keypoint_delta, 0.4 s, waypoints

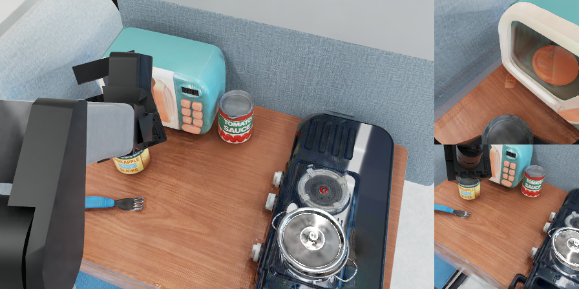R -158 596 434, -30 72 63, 91 2 41, 63. Camera 649, 0 81 59, 100 0 0

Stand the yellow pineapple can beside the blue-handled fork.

R501498499489498497509499506
